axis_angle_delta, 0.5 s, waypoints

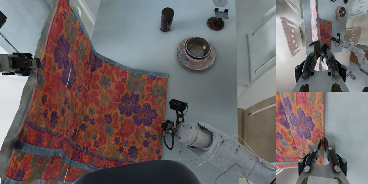R 383 -188 18, 44 29 -85, -27 -86 -44, 9. L 505 193 507, 38 -47 -80, -26 -88 40, 9. Camera 171 -23 1016, 37 -7 -93, -19 -98 0

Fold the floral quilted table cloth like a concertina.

right position: 6.0 11.7 0.5; rotation: 0.93 -0.36 0.01 8.8; gripper: 0.0
left position: -1.8 -12.7 5.2; rotation: -0.97 0.24 -0.05 10.3; gripper: 0.0
